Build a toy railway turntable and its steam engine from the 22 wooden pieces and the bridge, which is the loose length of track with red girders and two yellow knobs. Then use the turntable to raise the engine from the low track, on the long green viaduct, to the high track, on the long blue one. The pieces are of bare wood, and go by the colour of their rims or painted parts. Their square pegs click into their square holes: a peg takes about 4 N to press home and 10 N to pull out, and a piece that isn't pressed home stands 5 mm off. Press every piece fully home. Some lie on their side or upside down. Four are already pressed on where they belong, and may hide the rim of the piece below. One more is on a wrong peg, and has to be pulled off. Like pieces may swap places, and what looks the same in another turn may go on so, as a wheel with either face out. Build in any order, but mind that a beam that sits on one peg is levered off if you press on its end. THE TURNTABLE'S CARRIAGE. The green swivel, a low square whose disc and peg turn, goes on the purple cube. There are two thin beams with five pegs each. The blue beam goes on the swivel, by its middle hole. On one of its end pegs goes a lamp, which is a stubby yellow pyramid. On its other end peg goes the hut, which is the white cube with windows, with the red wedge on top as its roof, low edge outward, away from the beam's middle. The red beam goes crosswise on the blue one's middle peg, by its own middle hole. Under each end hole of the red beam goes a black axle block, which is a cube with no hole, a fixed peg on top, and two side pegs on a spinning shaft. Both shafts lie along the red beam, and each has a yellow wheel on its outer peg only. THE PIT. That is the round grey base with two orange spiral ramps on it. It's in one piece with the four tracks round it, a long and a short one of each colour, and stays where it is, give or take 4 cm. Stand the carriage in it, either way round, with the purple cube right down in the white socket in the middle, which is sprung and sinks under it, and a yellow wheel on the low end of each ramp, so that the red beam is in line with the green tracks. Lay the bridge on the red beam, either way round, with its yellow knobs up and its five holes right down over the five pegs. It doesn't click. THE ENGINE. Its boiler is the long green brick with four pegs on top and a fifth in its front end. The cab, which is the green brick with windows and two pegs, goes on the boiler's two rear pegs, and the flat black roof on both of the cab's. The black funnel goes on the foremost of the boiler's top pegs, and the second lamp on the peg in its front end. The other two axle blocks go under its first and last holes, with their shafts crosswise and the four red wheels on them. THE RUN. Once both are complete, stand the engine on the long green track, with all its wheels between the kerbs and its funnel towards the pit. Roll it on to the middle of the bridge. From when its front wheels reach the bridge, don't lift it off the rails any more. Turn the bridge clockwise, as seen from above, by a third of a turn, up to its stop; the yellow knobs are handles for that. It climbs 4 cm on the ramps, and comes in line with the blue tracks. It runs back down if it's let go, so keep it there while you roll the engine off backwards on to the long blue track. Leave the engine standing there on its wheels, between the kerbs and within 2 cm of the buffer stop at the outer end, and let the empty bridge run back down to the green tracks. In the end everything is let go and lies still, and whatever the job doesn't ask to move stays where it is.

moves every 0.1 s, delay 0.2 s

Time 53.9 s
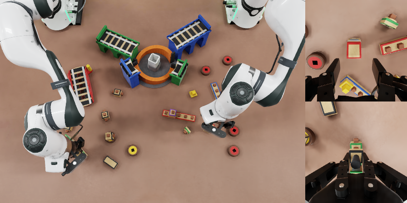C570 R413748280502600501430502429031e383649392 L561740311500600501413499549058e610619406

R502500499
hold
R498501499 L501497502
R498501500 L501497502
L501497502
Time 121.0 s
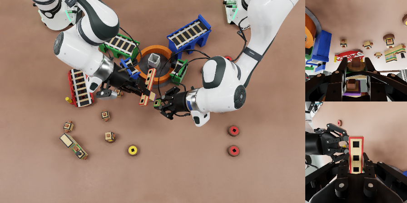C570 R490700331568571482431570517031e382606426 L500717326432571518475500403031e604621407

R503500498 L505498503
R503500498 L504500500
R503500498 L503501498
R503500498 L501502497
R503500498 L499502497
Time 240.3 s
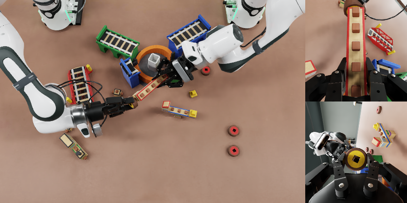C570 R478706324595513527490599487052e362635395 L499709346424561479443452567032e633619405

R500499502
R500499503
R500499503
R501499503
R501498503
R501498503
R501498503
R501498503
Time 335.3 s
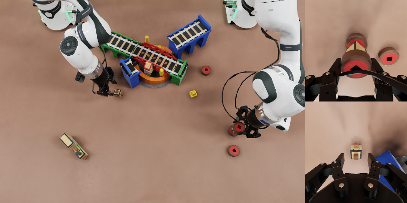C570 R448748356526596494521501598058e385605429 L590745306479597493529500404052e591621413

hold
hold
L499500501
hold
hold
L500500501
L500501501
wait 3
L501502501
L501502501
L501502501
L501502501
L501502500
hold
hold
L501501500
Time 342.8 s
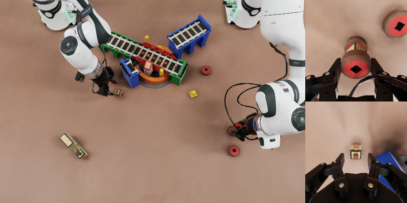C570 R448748356526596494521500598058e385605429 L590748307482597514438499422052e597628404

hold
L500500501501499500526
L500500501501499500526
L500500501501499500526
L499499501501499500520
L497486498500499501507
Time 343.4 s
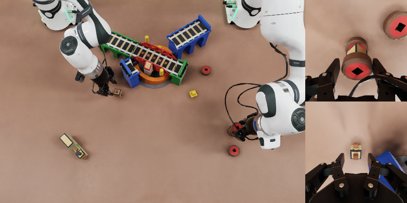C570 R448748356526596494521500598058e385605429 L592749307482597514438500422071e597628404

L496472496
L499457495
L503446496
L499439514
L493438532
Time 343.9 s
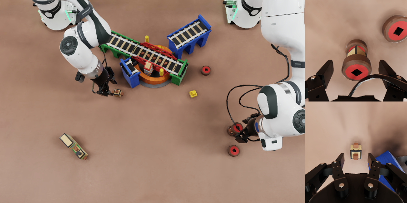C570 R448748356526596494521500598058e385605429 L592746305483598514438501421078e597628405

L480448563
L469460590500500502500
L461475611498502501500
L458487622496504500500
L458497627495506500500
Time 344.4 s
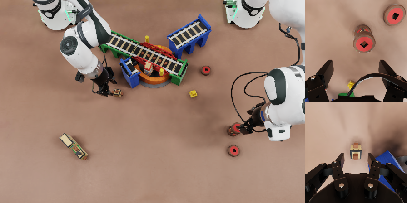C570 R448748356526596494521500598058e385605429 L589729317487598513438502422078e599614418

L459503628495507501500
L461510625495508501500
L463514622495509501500
L465521613494509500500
L466527606494510500500
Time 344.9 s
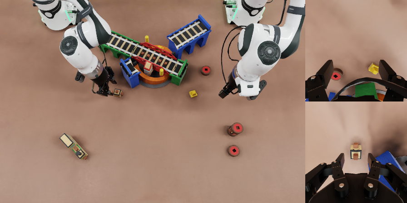C570 R448748356526596494521500598058e385605429 L575732355497600507431503427078e606597441

L472530586495508500500
L479532567496507500500
L488528543498505501500
L495525526499504501500
L499521514
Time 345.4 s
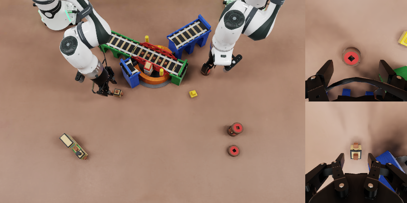C570 R448748356526596494521500598058e385605429 L566743381501600501425501434078e611594449

L499518510
L498513509
L498508509
L497503509
L497501508500501503500
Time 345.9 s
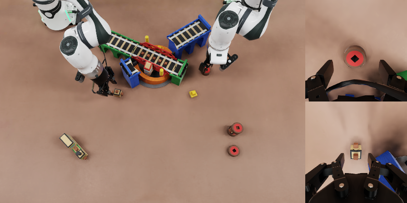C570 R448748356526596494521500598058e385605429 L566750384502600500424502436078e606595448

L496500508500501503500
L497500509501501503500
L498500509
L499500508
L500499506
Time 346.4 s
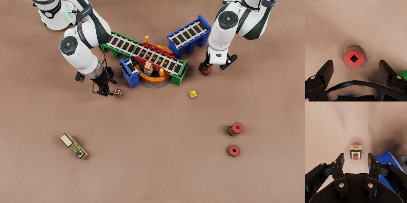C570 R448748356526596494521500598058e385605429 L565750385501600500423501436078e605596447

L500498504
L499497502
L499497501
L499496501
L499496501
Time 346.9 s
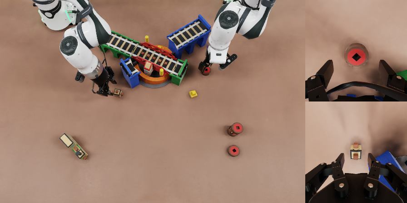C570 R448748356526596494521500598058e385605429 L565751386501600500423501436078e605596448

L499497501
L500498501
hold
hold
hold
hold
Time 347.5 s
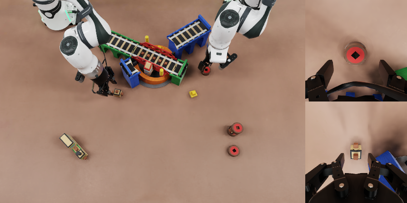C570 R448748356526596494521500598058e385605429 L564750386500600500423500436078e606595448

hold
R502507499 L501507500
R503513499 L501514500500499500500
R505520498 L501520500
R507526498 L501526497
R509528497 L503530494498499497500
R511528497 L504531492498500497500
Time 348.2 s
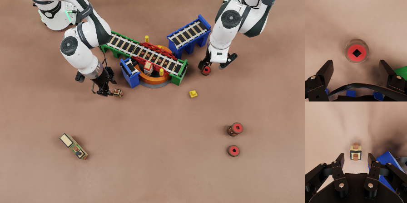C570 R448749356525597494521501598058e385605428 L564751388497600502423499436078e605595448

R512524495 L503528491498500496500
R512520494 L502525490498500497500
R512516494 L500520489498500497500
R511513494 L499517489
R510511494 L499514489
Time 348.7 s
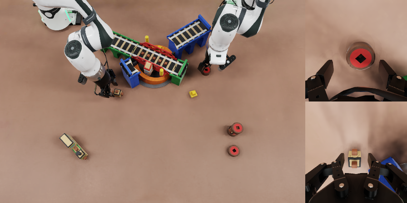C570 R448756357524597494522501598058e388608425 L565758389498600501424499435078e599598445

R510509495 L499512490
R509508495 L499511490
R509508495 L499511490
R509508496 L499511491
R508508496 L500510494
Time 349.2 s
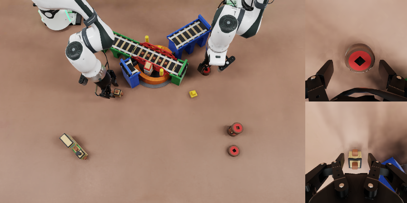C570 R449757356525597494522501598058e388610423 L565759388498600500424499435078e597599444

R506506497500500499460 L501507497500500499460
R503504498500500500460 L501503499500500500460
R501501499500500500460 L500499500500500500460
R499498500500499500461 L500496501500500501460
R498498501500499500468 L500495502500500501460
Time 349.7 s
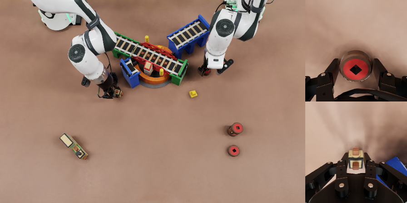C570 R451759355526596494522500598032e390612421 L565763386501600500424500435052e593601442

R498498501500500500468 L500495502500500501460
R498498501500500500468 L500495502500500501460
R498498501 L500495502
R498498501 L500495502
R498498501 L500495502
R498498501 L500496502
R498498501 L501496502
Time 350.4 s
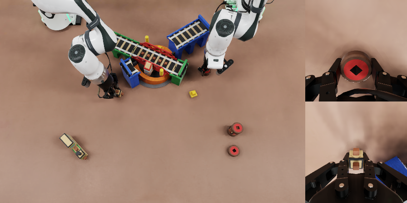C570 R452759355526596494521500598032e390612421 L565762386500600499424500435052e593601442

R498498501 L502498503
R498498501 L503499504
R498498501 L503500504
R498498501 L502500502
R498498501
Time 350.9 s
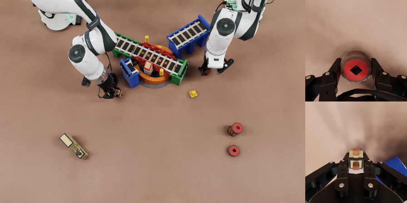C570 R452759355526596494521500598032e390612421 L564761386499600499424499435052e594601443

R498498501
R498499501
R498499502
hold
hold
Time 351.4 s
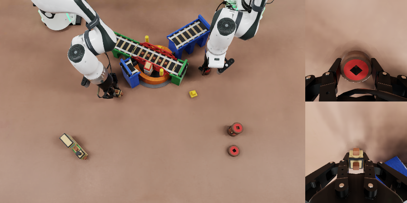C570 R451759355526596494521501598032e390611421 L565761386499600500424499435052e594601443

hold
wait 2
R501490500 L499491499
R501480500 L499481499
R504464497503497497490 L496463498500498503490
R506451495505495493490 L492448498500495507490
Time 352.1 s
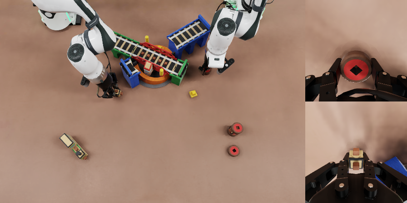C570 R451758355526596494521501598032e389610422 L565761386500600500423500436052e596600443

R519448481510489484490 L478435491500491514490
R531450467513484476490 L468427485500488520490
R546462452514481470490 L456429476500487524490
R556476442514481467490 L447434468501485526490
R566489440514482467490 L438446459502486526490
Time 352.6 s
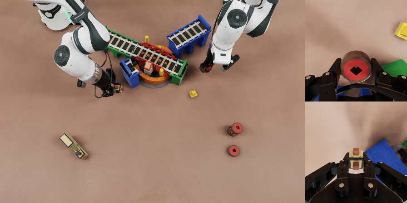C570 R456740353540591507508489599032e382607424 L560742381488599499427491432052e610594449

R574498442514484467490 L433457451502487525490
R573500454512487471490 L428470444502487524490
R567498464510491476490 L425482439503488523490
R553497476506495484490 L424496433503488521490
R541493484504498491490 L423507429504489520490
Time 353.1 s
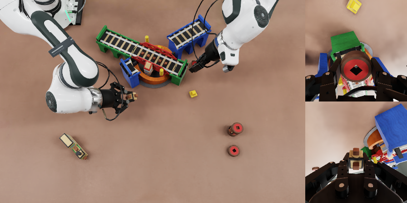C570 R476729338566568532478476595032e377621406 L538719368451587498449469420052e616593451

R529494490502500496490 L424517428505489519490
R521496494 L425524429505490519490
R514502495503501501490 L434527438505492515490
R508507496503502502490 L443528447504493513490e451544454
R504510495504502502490 L456525459504495509490e465537462
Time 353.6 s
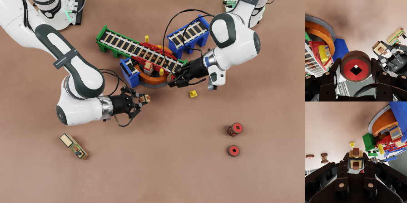C570 R488724335572559536471478593032e379631399 L513713348427568495470462412052e597600441

R502512495504503502490 L465520468503495507490
R501512495504503502490 L474516476503496505490
R501513494504503502490 L479515482503496504490
R501512494503502502490 L484516488503497503490
R501510495 L488518492503497501490
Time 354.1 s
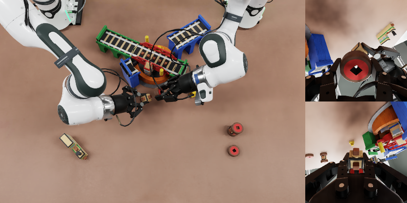C570 R490723335572558537471477593032e380631399 L500715336420560494478461411052e588609432

R502507496 L491520494503497501490
R501503499 L492521495503497500490
L492521495503497500490
L492521495503497500490
R498499501 L493520495502498499490
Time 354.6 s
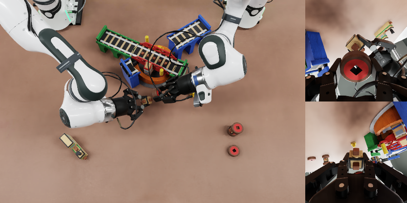C570 R490727333573558537473474593032e381634398 L498714335419558494479461410052e587610430

R497500501 L495516495
R497501502 L497510496
R497501502 L499503497
R497501502 L501498499
R497500502 L502495501
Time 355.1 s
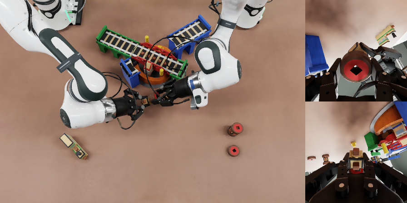C570 R491726333573558537473475593032e381634398 L496720334419559494480463409052e584613428

R498500502 L502495502
R498499502 L502496503
R498499502 L502496504
R499499502 L502496504
R499499502 L502496504
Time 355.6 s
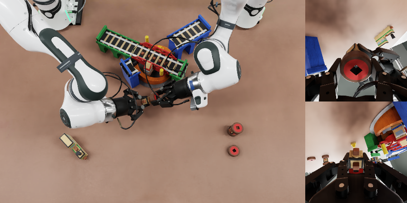C570 R490727333572559537473475593032e381634398 L496720333419559493481463409052e584614428

R499500502 L502497504
R499500502 L502499504
L503501505
L503502504
L502502503
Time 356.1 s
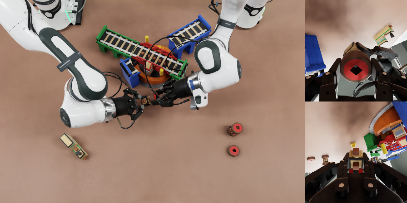C570 R490726334572559537473475593032e381634398 L496719333419558493481463409052e584613428

L501501502
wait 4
R503496499
R506492500501501501490
R506492500
R506494500
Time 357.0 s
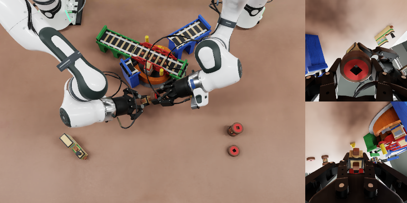C570 R490726334572559537473474593032e381633398 L497719334419558493481463409052e584613428

R505496501
R504499501
R504500500
R503500500
R503500500
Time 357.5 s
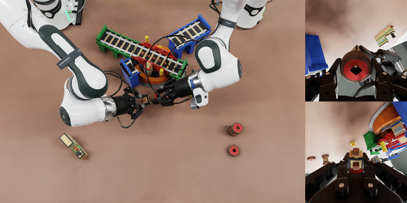C570 R491724334572559537474474593032e381633399 L497720334419559493481463409052e584613428

R503500500
R502500499
R501500498
R501500498
R501500497
R500501498
hold
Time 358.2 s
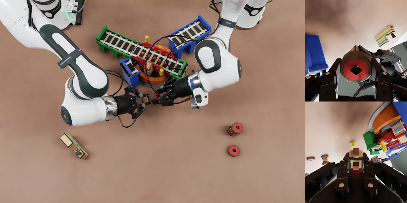C570 R491724334571559537474474593032e382633399 L497720334419559493481463409052e584613428

hold
hold
hold
hold
R502501500
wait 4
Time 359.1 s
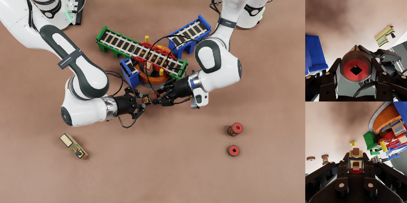C570 R492724334571559537474474593032e382633399 L497720334419559493481463409052e584613428

hold
hold
hold
R500499501500501500490
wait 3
R501499501
R501498501
R501498501
R501498501
R501498501
R501498501
R501498501
R501498502
R500498502
R500498502
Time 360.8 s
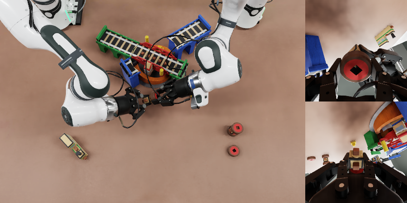C570 R492724334572559537474474593032e382633399 L497720334419559493481463409052e584613429

R500498501
R501498500
hold
hold
hold
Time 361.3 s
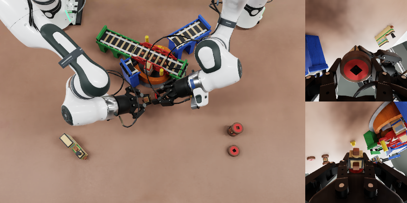C570 R492724334572560536475474593032e382633399 L497720334419559493481463409052e584613429

R502499500
R502499500
R502499500
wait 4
R503498500
R505496500
R505496500
R505497500
R504498500
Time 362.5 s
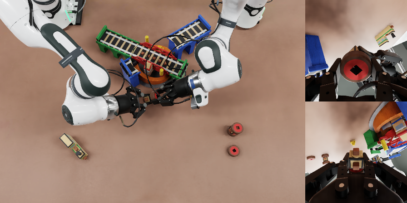C570 R493723334572559536475474593032e382632399 L497719334419559493481463409052e584613429

R504497500
R504497500
R504497500
R504497500
R504497500
R505497500
R505496500
R505496501
R505497501
R504497501
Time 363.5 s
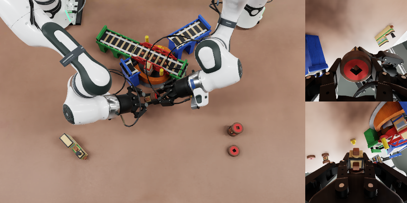C570 R494722334572559536475474593032e383632400 L497719334419559493481463409052e584613428

R505497501
R505497501
R505497501
R502499501
R499501500
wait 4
R499501500500499500526
R499501500500499500526
R499501500500500500526
R498502499500500500517
R489498495 L502500497
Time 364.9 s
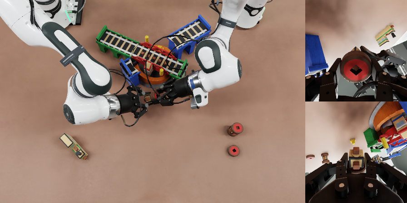C570 R495722335572559536474474593047e383632400 L496720334419559494480463409052e584613429

R481493491 L503499496
R470484486 L503498496
R461477482499500501500 L502498497
R447474477493497505500 L511500492501499499490
R435475474488494509500 L519501488501499496490
